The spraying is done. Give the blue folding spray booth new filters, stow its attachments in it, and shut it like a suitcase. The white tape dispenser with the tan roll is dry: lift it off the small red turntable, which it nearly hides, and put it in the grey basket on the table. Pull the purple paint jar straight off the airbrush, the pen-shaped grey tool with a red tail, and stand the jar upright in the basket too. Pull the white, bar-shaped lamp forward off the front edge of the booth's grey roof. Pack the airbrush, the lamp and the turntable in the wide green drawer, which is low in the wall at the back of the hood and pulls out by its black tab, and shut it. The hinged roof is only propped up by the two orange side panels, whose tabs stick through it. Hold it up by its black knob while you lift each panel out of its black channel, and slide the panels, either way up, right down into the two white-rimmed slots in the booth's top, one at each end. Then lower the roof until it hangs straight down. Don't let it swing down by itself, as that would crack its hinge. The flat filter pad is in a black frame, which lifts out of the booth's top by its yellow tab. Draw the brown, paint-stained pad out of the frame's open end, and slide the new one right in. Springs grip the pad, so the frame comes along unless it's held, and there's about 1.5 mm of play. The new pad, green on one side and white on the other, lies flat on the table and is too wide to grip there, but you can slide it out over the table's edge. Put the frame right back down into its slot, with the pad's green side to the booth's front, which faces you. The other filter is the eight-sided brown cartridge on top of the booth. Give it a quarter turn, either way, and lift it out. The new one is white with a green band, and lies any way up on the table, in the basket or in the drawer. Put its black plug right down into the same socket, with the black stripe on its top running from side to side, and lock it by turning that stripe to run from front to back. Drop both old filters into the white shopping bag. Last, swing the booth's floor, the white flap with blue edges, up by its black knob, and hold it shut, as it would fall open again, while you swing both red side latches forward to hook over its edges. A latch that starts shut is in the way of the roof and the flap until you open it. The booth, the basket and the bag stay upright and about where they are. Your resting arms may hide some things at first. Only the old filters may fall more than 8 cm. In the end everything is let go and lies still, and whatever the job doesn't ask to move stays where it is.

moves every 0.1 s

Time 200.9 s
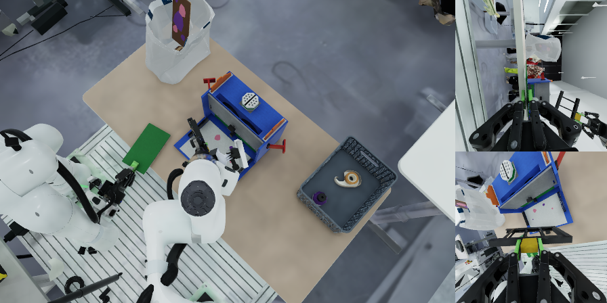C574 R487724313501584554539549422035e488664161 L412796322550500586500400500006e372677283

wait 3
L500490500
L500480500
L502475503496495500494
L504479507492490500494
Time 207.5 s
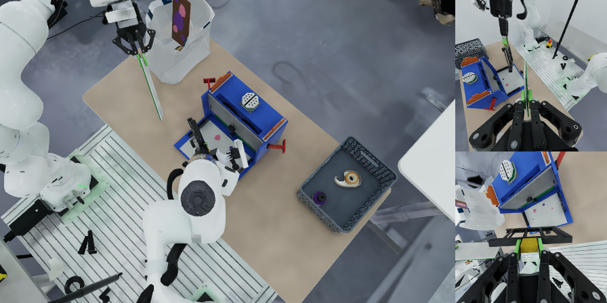C574 R487724313501584554539549422035e488664161 L440707378525560424405501469006e362669332

L528486508491491497494
L525491506492493498494
L523492504494494498494
L518493504495495498494
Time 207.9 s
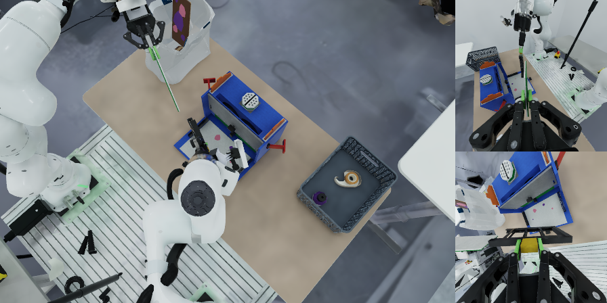C574 R487724313501584554539549422035e488664161 L450703381535551422409501460006e367671335

L513496503496497499494
L510500498
L508504495
L507503493
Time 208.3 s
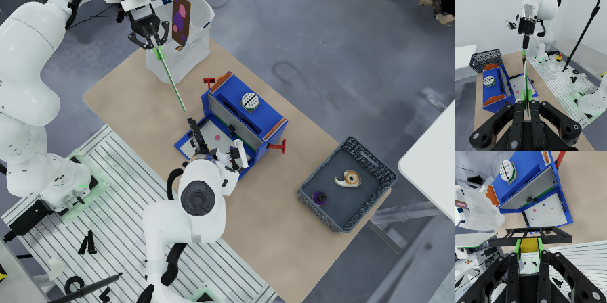C574 R487724313501584554539549422035e488664161 L453702380537549421409501458006e368672335

L506504494499498500494
L504504495
L504504495
L505503495
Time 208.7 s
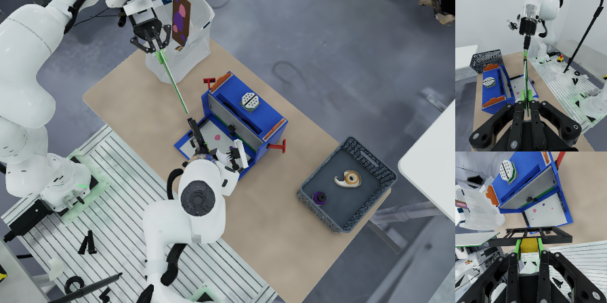C574 R487724313501584554539549422035e488664161 L455704378538548421410501457006e367671334

L504502497
L502502498
hold
hold
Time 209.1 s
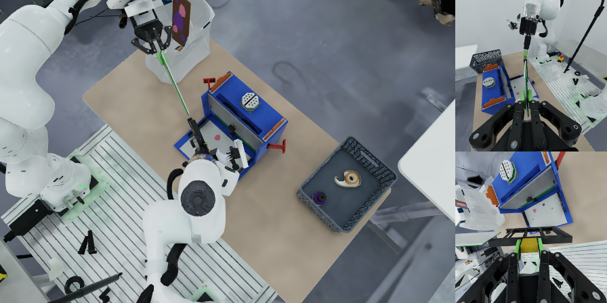C574 R487724313501584554539549422035e488664161 L456704377538548421410501457006e366671333

hold
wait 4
L501502499
L502505498499500499494
L502504498
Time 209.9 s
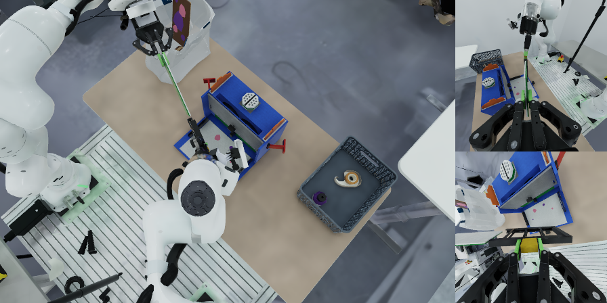C574 R487724313501584554539549422035e488664161 L456705376538547421410500457006e366670333

L502503497
L503501496
L502502496
L502503496
